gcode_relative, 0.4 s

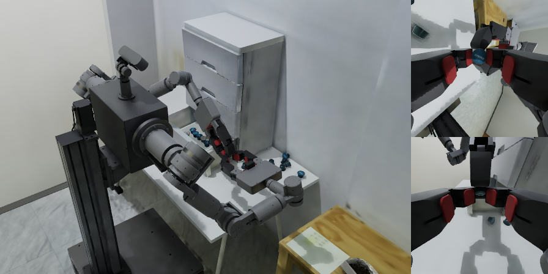R 420 -127 177, 5 99 -16, 100 -4 7, 3. L 423 -129 187, -1 -81 -59, -14 -58 80, 32. Camera -550 -1267 1316, 49 67 -56, 81 -59 0

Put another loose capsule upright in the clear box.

T1 G91 G1 X0.0 Y0.3 Z1.1 A0.0 B0.0 C0.0 S0.0
T2 G91 G1 X-1.9 Y-3.3 Z0.2 A-0.3 B-0.3 C-0.4 S9.7
